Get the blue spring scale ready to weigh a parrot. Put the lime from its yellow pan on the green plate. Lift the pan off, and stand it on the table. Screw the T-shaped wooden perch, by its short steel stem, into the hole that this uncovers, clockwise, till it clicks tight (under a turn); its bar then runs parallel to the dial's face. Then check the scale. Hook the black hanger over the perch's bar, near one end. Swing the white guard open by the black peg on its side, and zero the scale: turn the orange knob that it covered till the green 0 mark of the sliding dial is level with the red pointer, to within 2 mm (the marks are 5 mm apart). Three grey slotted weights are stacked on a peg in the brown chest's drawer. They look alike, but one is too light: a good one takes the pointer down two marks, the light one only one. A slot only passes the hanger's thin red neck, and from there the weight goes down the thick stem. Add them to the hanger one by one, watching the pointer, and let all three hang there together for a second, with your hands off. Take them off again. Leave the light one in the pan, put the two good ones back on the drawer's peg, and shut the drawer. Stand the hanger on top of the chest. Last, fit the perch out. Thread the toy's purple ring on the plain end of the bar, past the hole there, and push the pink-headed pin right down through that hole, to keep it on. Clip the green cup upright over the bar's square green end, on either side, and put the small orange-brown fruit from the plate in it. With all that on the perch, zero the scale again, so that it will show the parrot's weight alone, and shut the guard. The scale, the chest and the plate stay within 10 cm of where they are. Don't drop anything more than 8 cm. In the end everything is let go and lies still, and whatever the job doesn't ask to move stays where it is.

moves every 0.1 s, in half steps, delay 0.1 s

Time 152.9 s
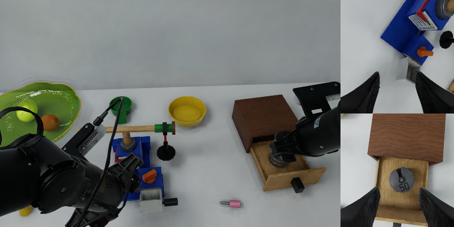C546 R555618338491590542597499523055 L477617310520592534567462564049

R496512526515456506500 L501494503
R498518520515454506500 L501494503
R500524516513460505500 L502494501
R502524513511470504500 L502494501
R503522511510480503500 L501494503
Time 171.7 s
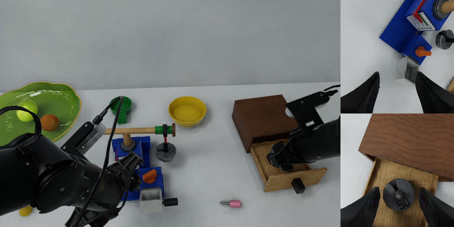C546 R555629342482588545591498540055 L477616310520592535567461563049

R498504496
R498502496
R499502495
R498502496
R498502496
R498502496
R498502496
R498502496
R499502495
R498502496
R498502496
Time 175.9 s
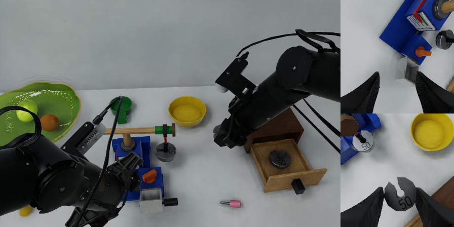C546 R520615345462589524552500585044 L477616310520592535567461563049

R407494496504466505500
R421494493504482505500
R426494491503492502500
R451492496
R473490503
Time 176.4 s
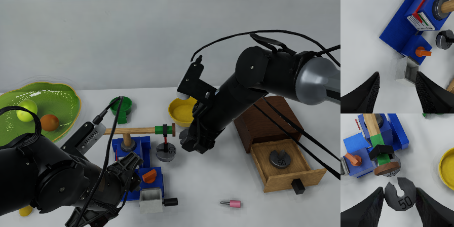C546 R504616342456588516534500594044 L477616310520592535567461563049

R492488509
R497488512506500501500
R496488511506498501500
R496488511506498501500
R497488510
R497488510
R496488511506498501500
R496488511506498501500
R497488510506498501500
R497486510506498501500
R497486510506498501500
R497486510506498501500
R497486510506498501500
R497486510506498501500
R497488510
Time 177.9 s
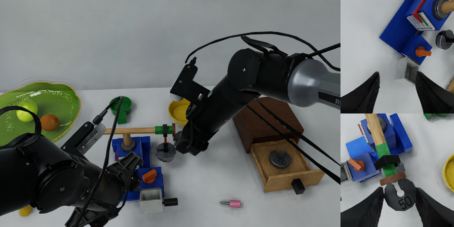C546 R502616342456588516535501594044 L477616310520592535567461563049

R498490508
R500494504
R501496503
R501496503
R501496503
R501496503
R501496503
R501498503
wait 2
R491500499
R480500498
R473500495
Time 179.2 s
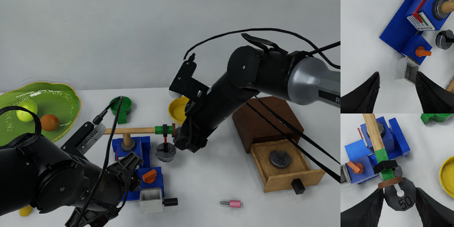C546 R501615343455587518534498594044 L477616310520592535567461563049

R468506491
R477510491
R481510493
R482508494
R481508493
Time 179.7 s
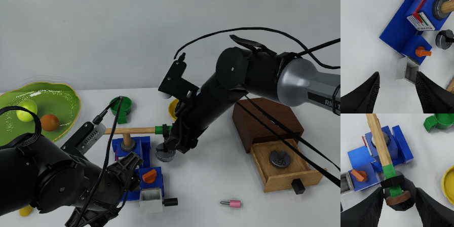C546 R496614343455587518533498594044 L477616310520592535567461563049

R485508494
R485508494
R482506494497502501500
R482506494
R487508495
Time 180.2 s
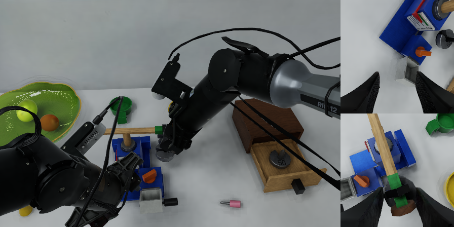C546 R494614342454587518533498594044 L477616310520592535567461563049

R493508496
R495508497
R497508498
R498508496
R498508496
R498508496
R498508496
R498508496
R498508496
R498506496
R498506496
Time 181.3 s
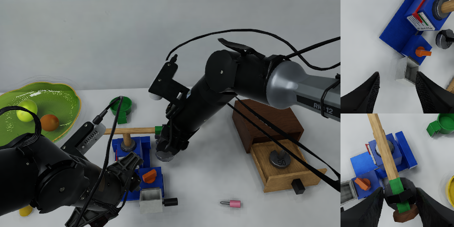C546 R492615342454587518534498594044 L477616310520592535567461563049

R499504497
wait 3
R501510498
R500516500
R501524498
R502528497
R500524496
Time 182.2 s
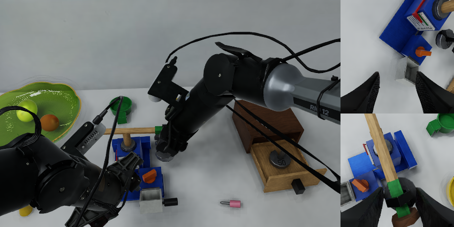C546 R492616342455587519534498594044 L477616310520592535567461563049

R500520496
R499520495
R499522495
R499520495
R499514495
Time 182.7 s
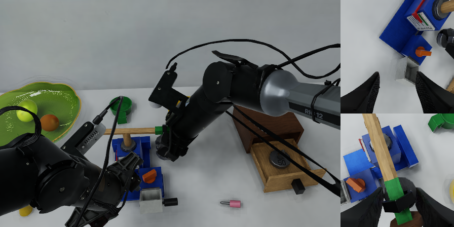C546 R492620342455587519534498594044 L477616310520592535567461563049

R499508495
R500506496
R500506493
R500504496
R500504496
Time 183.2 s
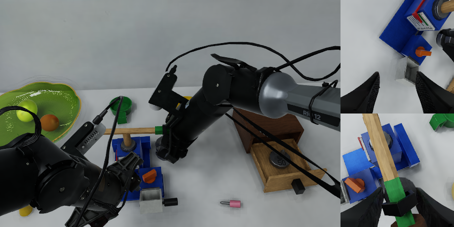C546 R492621342455587518534498594044 L477616310520592535567461563049

R500502496
R500504496
R500502496
R499502497
R499502497
R499502497
R500502496
R500502496
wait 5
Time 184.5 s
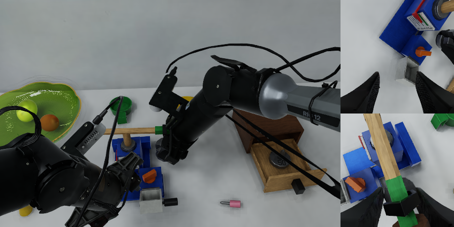C546 R492622342455587518534499594044 L477616310520592535567461563049

R500498500500500500514
R500498500500500500513
R500498500500500500509
hold
hold
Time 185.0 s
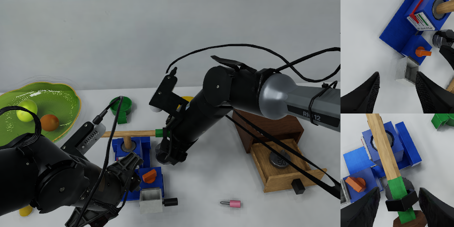C546 R492622341455587517534499594054 L477616310520592535567461563049

hold
R538480487500502500500
R577462476500506500500
R603454482498526499500
R609454497498544496500
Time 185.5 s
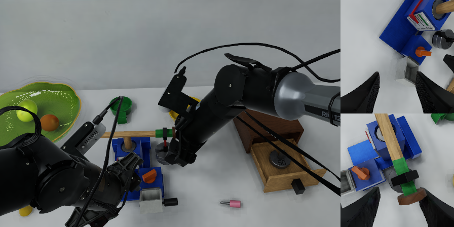C546 R499619339455588518536499593054 L477616310520592535567461563049

R606464505495560497500
R608470513498568496500
R617480514498570496500
R622486514498570496500
R632498509494568494500
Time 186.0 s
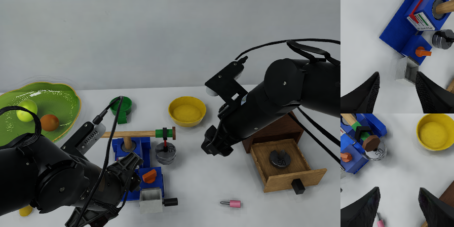C546 R519612339467589531570501572054 L477616310520592535567461563049

R639506505491566495500
R643516501491562492500
R644520500491560492500
R619548499492548493500
R594572498496538495500
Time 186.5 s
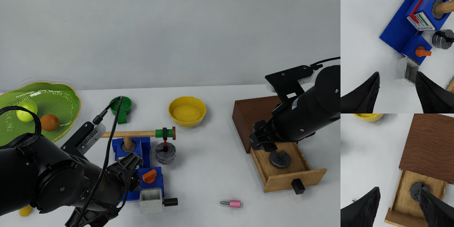C546 R546614340485592536594501535054 L477616310520592535567461563049

R556558500500520496500
R530536504500510496500
R516514505
R511506504
R511506502
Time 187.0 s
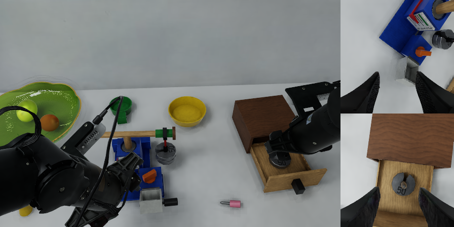C546 R554621339491593537597500524055 L477616310520592535567461563049

R511506502
R511506502
R511506502
R511506502
R508506502
R506506501
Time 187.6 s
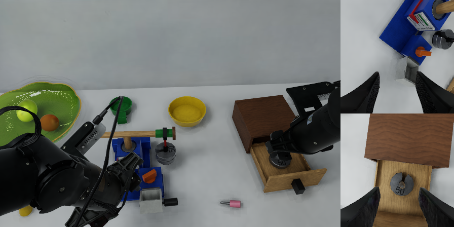C546 R555621339492593537597499524055 L477616310520592535567461563049

R503504499
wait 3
R501512503502514501500
R499522506503526502500
R497530510506536501500
R493532508508536502500
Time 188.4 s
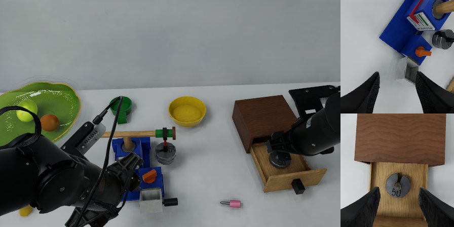C546 R556624340495592538599499514055 L477616310520592535567461563049

R494522506506526501500
R493520503503516502500
R493518503502508501500
R493520500502504501500
R493516500
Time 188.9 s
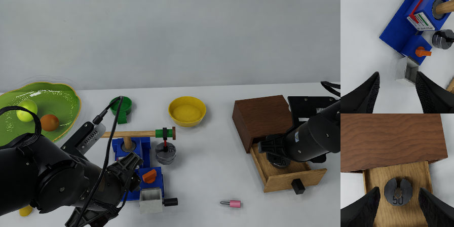C546 R556629342501591542600500498055 L477616310520592535567461563049

R494516499
R494516499
R494518499
R494516499
R494510499
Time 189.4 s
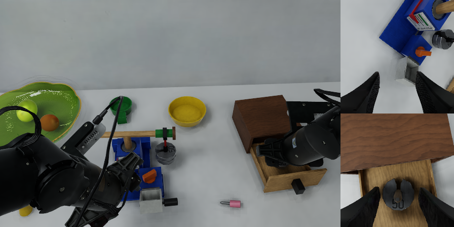C546 R556632342501591542600500497055 L477616310520592535567461563049

R495504497
R493502496
R493502496
R495500497
R494500499
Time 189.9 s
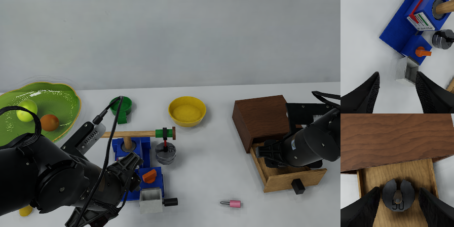C546 R556633342501591542600500497055 L477616310520592535567461563049

R494500499
R494500499
R495500497
R495500497
R495500497
R497500498
R497500498
R497500498
R497500498
R497500498
R497500498
R497500498
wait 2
R498500499500502500495
R498500499500502500495
R500500500500502500492
R500500500500500500492
R501500498500500500492
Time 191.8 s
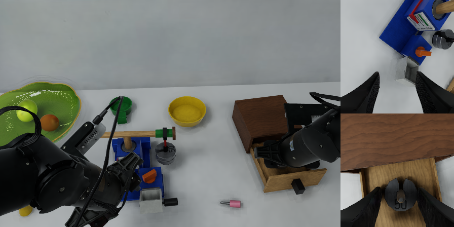C546 R555633342501591542600500497049 L477616310520592535567461563049

R501500498500500500492
R500500500500500500492
R502500501500500500492
R500500500500500500495
R500500500500500500495
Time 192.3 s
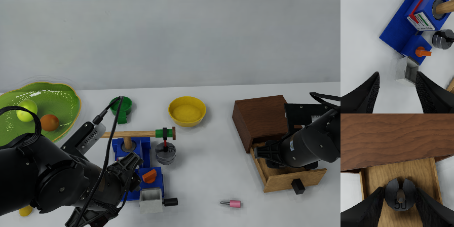C546 R555633341501591542600500497044 L477616310520592535567461563049

R501476498500500500506
R501454498
R500434500
R499420502
R469414500500500500500
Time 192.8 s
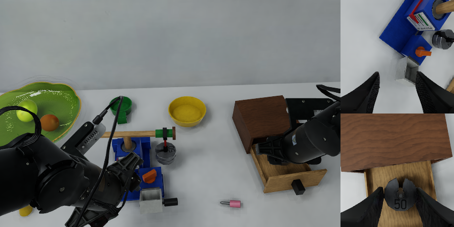C546 R555628341502591542600499498044 L477616310520592535567461563049

R439412501500496500500
R424430499497480501500
R424450499496468500500
R434470498492450498500
R436482499490438497500
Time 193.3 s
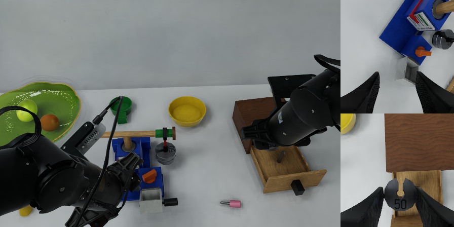C546 R544615341498592540599498510044 L477616310520592535567461563049

R438494498490430497500
R438498498492428498500
R440498499493426500500
R440496499496426502500
R442496500498426503500
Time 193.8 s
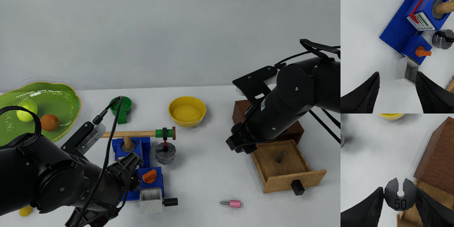C546 R532616340484594529584498555044 L477616310520592535567461563049

R444496500500428504500
R445494502502428508500
R445494502504428509500
R440494504505430512500
R433494502506430513500
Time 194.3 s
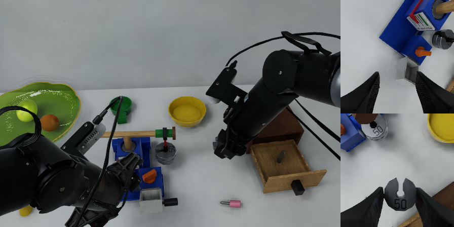C546 R521617339470594516546500589044 L477616310520592535567461563049

R425494504506442513500
R419494503506452513500
R416496504504470509500
R418496505502484508500
R442492503500494504500
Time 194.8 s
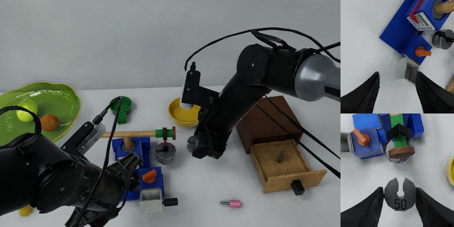C546 R507619340461592507514498599044 L477616310520592535567461563049

R468490502
R487488502
R495490501
R496490500
R497492501
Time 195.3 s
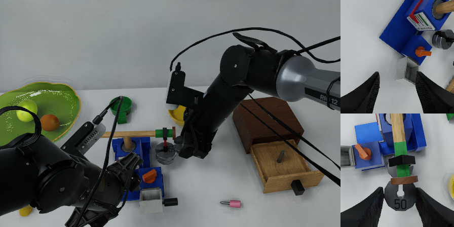C546 R502619340460591506512499599044 L477616310520592535567461563049

R497492501
R497492501
R497492501
R497492501
R497492501
R497494501
R497496501
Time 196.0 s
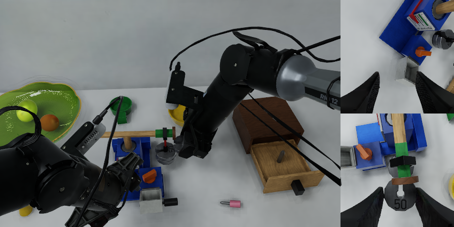C546 R502618340460591506512499599044 L477616310520592535567461563049

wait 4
R490500501
R480500502
R470500503
R469504500
R479508499
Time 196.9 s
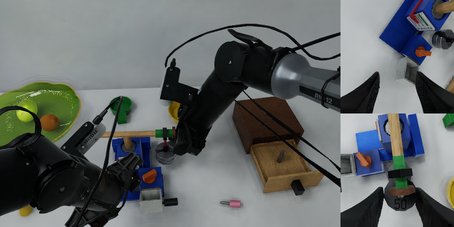C546 R498617341458591507513499599044 L477616310520592535567461563049

R486508501
R487508502
R486508503
R492508502
R493508500
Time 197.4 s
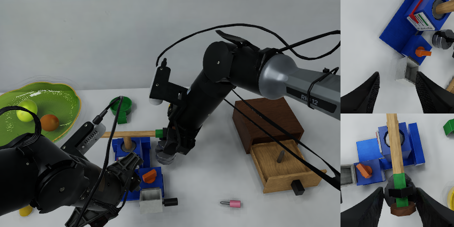C546 R494617341458590506513499599044 L477616310520592535567461563049

R492508502
R489508503
R493508500
R500508500
R503508499
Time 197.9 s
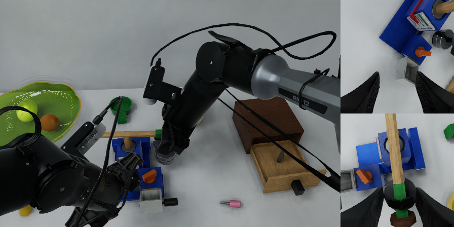C546 R492617341458590506513499599044 L477616310520592535567461563049

R503508502
R503508502
R504508500
R504508500
R504508500
R504508500
R503508502
R502506501
R502506501
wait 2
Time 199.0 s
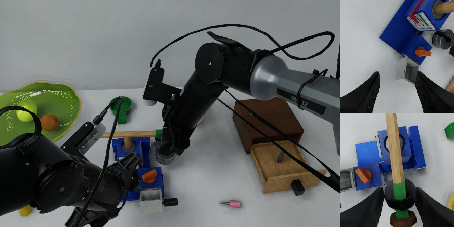C546 R492618341459591506512499599044 L477616310520592535567461563049

hold
R500510500
R500516500
R500518500
R502520501
R502524501
R500524500
